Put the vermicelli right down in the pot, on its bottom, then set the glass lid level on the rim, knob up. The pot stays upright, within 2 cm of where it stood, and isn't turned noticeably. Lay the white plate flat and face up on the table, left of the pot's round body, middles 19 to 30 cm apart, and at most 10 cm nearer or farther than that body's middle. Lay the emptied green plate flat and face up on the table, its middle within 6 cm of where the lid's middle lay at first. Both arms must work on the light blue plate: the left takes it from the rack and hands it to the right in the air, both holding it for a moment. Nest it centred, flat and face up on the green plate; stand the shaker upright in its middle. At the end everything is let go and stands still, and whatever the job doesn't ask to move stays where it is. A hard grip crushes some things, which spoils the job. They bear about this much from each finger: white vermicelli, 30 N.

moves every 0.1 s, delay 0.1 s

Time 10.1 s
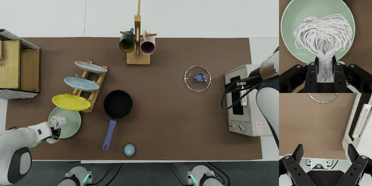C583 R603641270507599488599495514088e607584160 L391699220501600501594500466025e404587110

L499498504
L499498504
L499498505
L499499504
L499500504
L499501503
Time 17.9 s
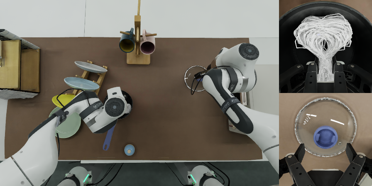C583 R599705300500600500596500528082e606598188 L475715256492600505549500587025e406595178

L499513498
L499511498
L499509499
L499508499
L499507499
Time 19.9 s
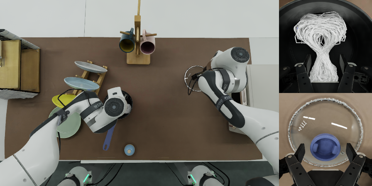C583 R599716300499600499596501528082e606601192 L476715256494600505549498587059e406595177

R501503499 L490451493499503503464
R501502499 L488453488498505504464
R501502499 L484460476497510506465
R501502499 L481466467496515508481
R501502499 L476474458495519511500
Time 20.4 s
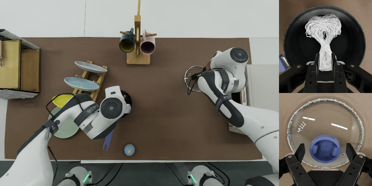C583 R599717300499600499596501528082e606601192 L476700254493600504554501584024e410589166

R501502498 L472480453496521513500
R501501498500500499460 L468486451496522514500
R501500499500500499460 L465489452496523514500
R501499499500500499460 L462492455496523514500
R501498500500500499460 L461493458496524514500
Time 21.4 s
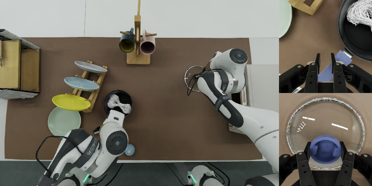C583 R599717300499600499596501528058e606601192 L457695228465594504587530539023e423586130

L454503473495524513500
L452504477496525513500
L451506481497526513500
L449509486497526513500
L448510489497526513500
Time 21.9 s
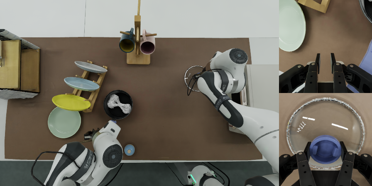C583 R599717300500600499596501528058e606601192 L442699220454588509589545509023e423588118

L448512493496524512500
L452512496497522511500
L462508497498517508500
L467506498498514507500
L472503499498512507500
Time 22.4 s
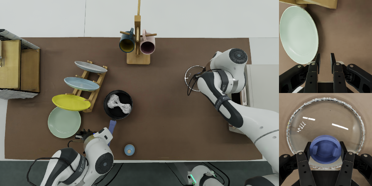C583 R600717300500600500596500528058e606601192 L427705218448583518582555484023e421589111

L474502499499511506500
L477501499499510506500
L479500500499509505500
L482498500500507504500
L483497500500506504500
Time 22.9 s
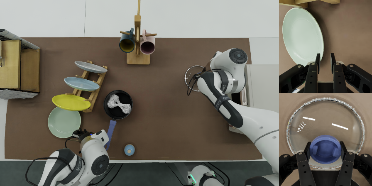C583 R600717300501600500596500528058e606601192 L421708218446581522577558474023e421590110

L483497500500506504500
L483497500500506504500
L482497501500506504500
L484496501500505504500
L487495501500504503500
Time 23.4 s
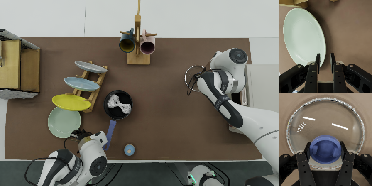C583 R600717300501600500596500528058e606601192 L418709218445580524574560470023e421590109

L489494501500503503500
L490493501501502503500
L490493501501502503500
L490493501501502502500
L490494501
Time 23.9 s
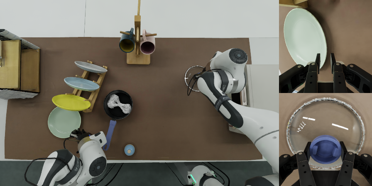C583 R600717300501600499596500528058e606601192 L417709218445580524573560468023e421590109

L492495501
L495497501
L499500500
hold
L502502499
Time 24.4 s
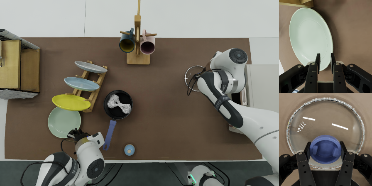C583 R600717300501600499596500528058e606601192 L415707218444578526572562468023e422591105

L502502499
L502502499
L502502499
L502502499
L502502499
L502502499
L502502499
L502502500
L502502500
L502502500
L502502500
L502502500
L502501500
L502501500
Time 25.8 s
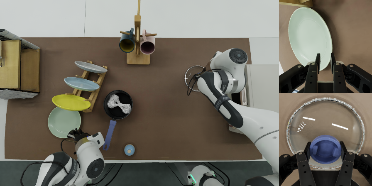C583 R600717300501600499596500528058e606601192 L415708218444579526572562468023e422591105

hold
hold
hold
hold
hold
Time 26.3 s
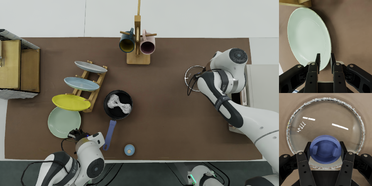C583 R600717300501600499596500528058e606601192 L415708218444579526572561468023e422591106

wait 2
R500495500 L498503501
R500490500 L496507502
R496477499 L493514504
R493466497 L490520505
R483462493 L487525506
R474463490 L486528506
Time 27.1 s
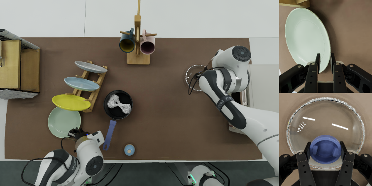C583 R599711300500600499596500528058e606600190 L414711219445580525573560468023e423590110

R464471487 L488525504
R459478485 L491521503
R458484483 L494514501
R459487482 L497507500e500498510
R461489481 L498503500502501503500e498498505
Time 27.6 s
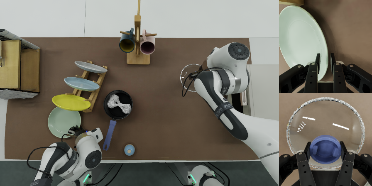C583 R585700297500600499596500528058e603596185 L411719221445580523574559468023e426588119

R462489480 L499500501502501502500
R463488480501499499490 L499500501502501502500
R463488480501498499490
R463489480501497499490
R463490480501497499490
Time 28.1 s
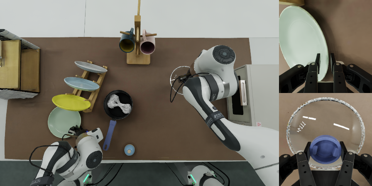C583 R569694291499600499596501529058e599594181 L410719221444579525572561468023e425588120

R463491480501496499490 L500501499500500500476
R463492480501496498490 L501500498500500500476
R463493481501495498490 L501500499500500500477
R463493482501495498490 L500500499500500500492
R463493483501494498490 L500500499500500500492
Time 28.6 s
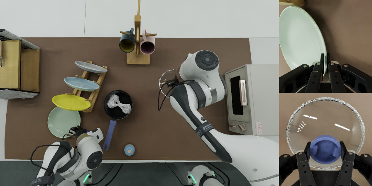C583 R552690284498600499594502533058e596592178 L410719221444579525572562468007e425588120

R464493484501493498490 L500500499500500500492
R463493486502493497490 Le494498502
R463492488502492497490 Le494498502
R463493489502492497490
R463493491502491497490
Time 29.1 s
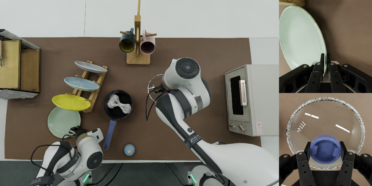C583 R536688277497600498591503541058e593592176 L410719221444579526572562468007e424588120

R463495492502490497490
R463496494503489496490
R461499495503489496490
R460501496502488496490
R459503497502488497490
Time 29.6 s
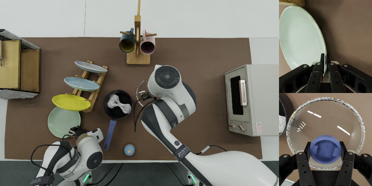C583 R520684269498600498585503552058e589592175 L410719221444579526572562468007e424587120

R458504499502488497490
R458505500502487497490
R457506500502487497490 Le494498504
R457507500502486498490 Le494498504
R456507500503486498490
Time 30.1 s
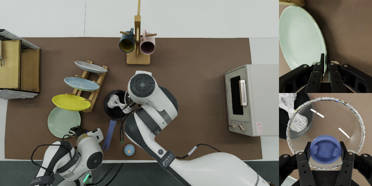C583 R504683263499600498578503563058e584595177 L410719221444579526572562468007e424587121

R457508500503486498490
R456509499503486498490
R456509499502486498490
R455510499502486498490
R456512500502486498490
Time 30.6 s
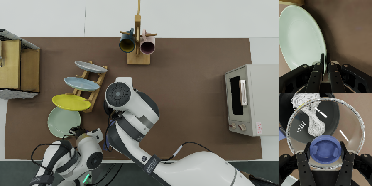C583 R488683257499600498568502574058e578600180 L410719221444579525572562468007e423587121

R460514502503487498490
R470513506503490498490
R478517508503492498490
R485519510502494498490
R490517511502495498490 Le495498503
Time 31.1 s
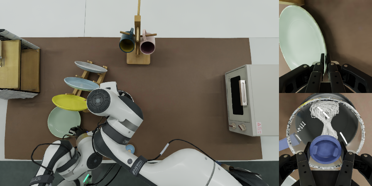C583 R476686253500600498559502580058e571605182 L410719221444579525572562469007e422587122

R493518511503496499490 Le494498503
R495517511503496499490
R496517511503496499490
R495516511504496499490
R495516511504497500490
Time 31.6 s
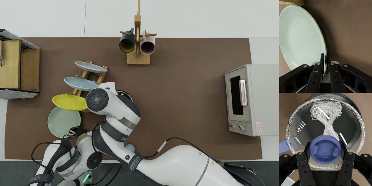C583 R475690253501600496558503581058e570607184 L410719221444579525572561468007e421586122

R494517511504497500490
R494518511504497500490
R495516511504497500490
R495514511505497500490
R495511511505497500490
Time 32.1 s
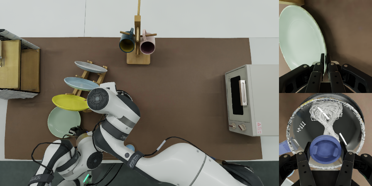C583 R475693253501600496558503581058e569608185 L410719221444579525572562469007e421586122

R496509510505497500490
R496509510504497500490
R496509510504497500490
R496509507503497500490
R497507504
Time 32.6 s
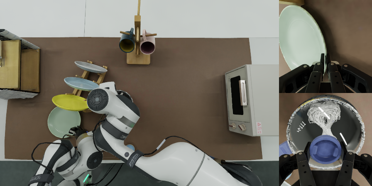C583 R475695255501600498557501582058e569609185 L410719221444579525572562469007e421586123

R498503502
hold
R500497501
R501497501
R501497501
R501497501500501500524
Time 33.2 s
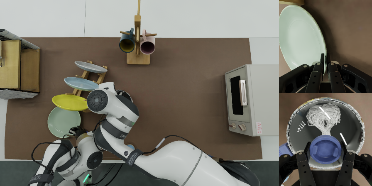C583 R474697256501600500556500583058e568610186 L410719221444579525572562469007e421586123

R501498500500501500524
R501498500500500500524
R502499499500500500517
R502501498
R503502497
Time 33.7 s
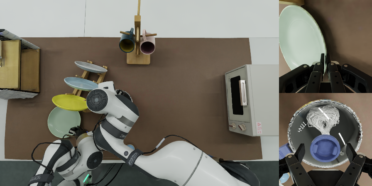C583 R473695257500600500556500583082e568610186 L410719221444579525572562468007e421586123

R503502497
R503502497
R503502497
R503502497
R502501498
R502500499
hold
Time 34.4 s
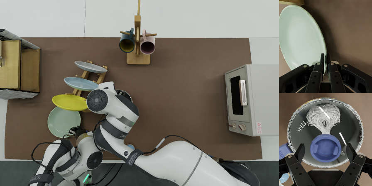C583 R474696256501600500556500583083e568610186 L410719221444579525572562468007e421586123

hold
hold
hold
hold
hold
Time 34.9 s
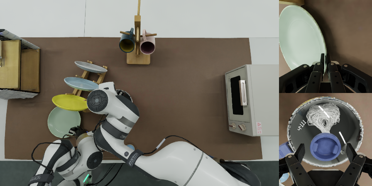C583 R474696256501600500556500583083e569609185 L410719221444579525572562468007e421586123

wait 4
R499495500
R499489500
R500477500
R501467499
R512465497 L500494500
R521466495 L500488500
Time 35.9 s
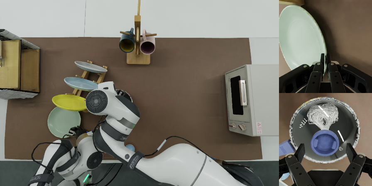C583 R475690256500600501555499583083e570607184 L410719221444579525572562468007e421586122

R533475492 L501474500
R542484488 L502461499
R548489484497501500500 L508452497
R549491483 L514447495502500502492
R547491483 L524452490502499502493e486510457
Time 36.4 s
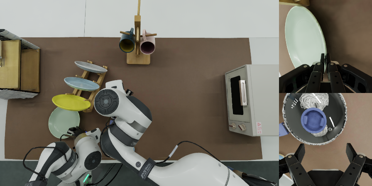C583 R487682256502600501555498583083e577599179 L412712221444580523573560468006e418587117

R546491483 L532459487501498502493e489508469
R545490484 L537469484500497501493
R545490484499501503500 L540476483499495501493
R544489485499501503500 L541481481499494501493
R544489486499501503500 L542484481499494501493
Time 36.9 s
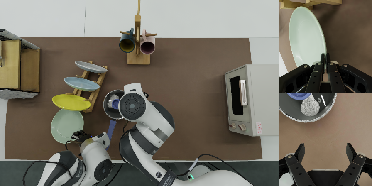C583 R506679252504600500555498583083e587590169 L424699217442578523572562470006e414588109

R544488487500501503500 L545487480499494501493
R543488488500501504500 L546489480498494500493
R543487488500501504500 L547490479497493500493
R542487488500501504500 L548491479496493500493
R542486488500501504500 L549491481496494500493
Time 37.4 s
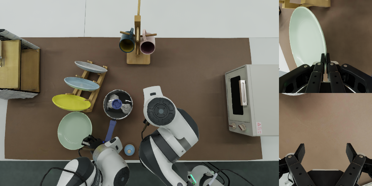C583 R524676248504600500555498583083e595585157 L439693212440577521573564475006e415588111

R540486488500501504500 L549491482496495500493
R540486488500501504500 L550491485496496500493
R540486488500500504500 L550491487496497500493
R540486488500500505500 L550491491496499501493
R540485487500500505500 L549491495496501501493
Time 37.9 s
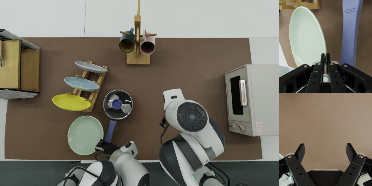C583 R542673246505600500555497583083e601582145 L457689207439577520573564476006e418586120

R540484487500501504500 L548491501497504502493
R539484486500501504500 L548491505498506502493
R539484485499500504500 L547491508498507502493
R539484485499500504500 L548491510498509502493
R539484485499500505500 L547492512498510502493
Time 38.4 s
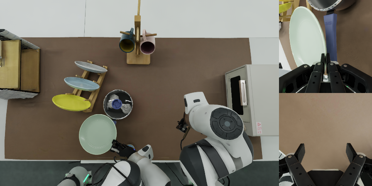C583 R560670243505600501556497583083e605582134 L474684209439575527568567470006e421585135

R539483486499500505500 L547493513498511501493
R539483486499500504500 L548496515497513501493
R539483486499500504500 L548497515497514501493
R539483486499500504500 L547498514497514501493
R540483487500500503500 L547500514497515501493
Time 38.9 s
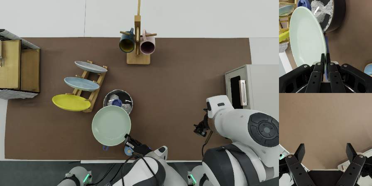C583 R577666239503600500556498583083e609583125 L490682217443573539560569459006e423588155

R541483488 L545501516497517501493
R542483488 L543501517497518502493
R543483489 L541502519497518502493
R544483489 L542504521497519502493
R536484491 L542507522496520501493
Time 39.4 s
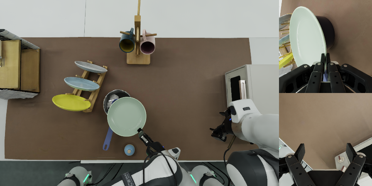C583 R594663236501600500556500583083e611584118 L506683225453572551549570447006e427594168

R529486492 L542509523496521500493
R517489495 L541511524496521500493
R508491497 L540512525496522500493
R503492498 L539512525496522500493
R502492498 L539513525496522500493
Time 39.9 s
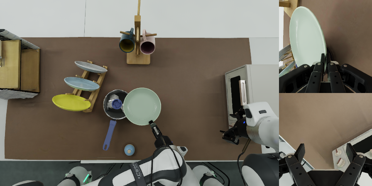C583 R602661234501600500556500583083e612585115 L521687235469573561533569435006e430598175

R502492499 L539513525496523500493
R502492499 L539513526496523500493
R502492499 L538513527496523500493
R501493500 L538513528497523500493
R500494501 L538513529497524500493
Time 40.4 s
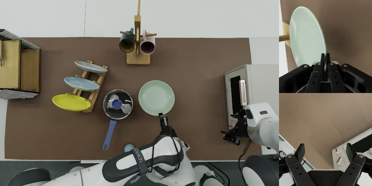C583 R603660234501600500556499583083e612586114 L534694245488574566512567426006e431603181

R498496501 L537513529497524500493
R498498502 L537513530496524500493
R498500502 L536512531496524500493
L537512532496525500493
L537512533497525499493
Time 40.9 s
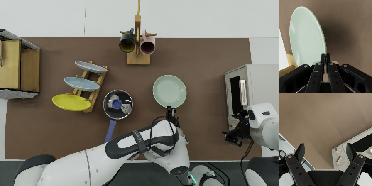C583 R603659233501600501555499583083e613586113 L547701254508576564487565425006e432611189

L537513533497525499493
L537513534497525499493
L537512534497525498493
L538511535497525498493
L535509534498520497493
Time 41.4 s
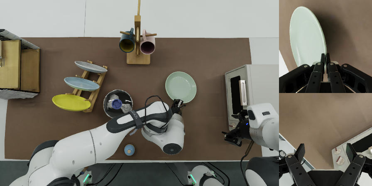C583 R603659233501600501555499583083e613586113 L559709264527579556462562431006e434623199

L532508532498516497493
L529505527498511497493
L527503521498507498493
L526503517498504498493
L524503515497502498493
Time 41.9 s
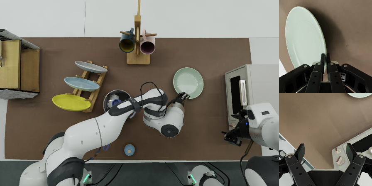C583 R603659234501600500555499583083e613586114 L568715274537578550450562440006e437636204

L518501512497500498493
L514502513497499498493
L511501513497499498493
L509501513497499499493
L508501513497499499493
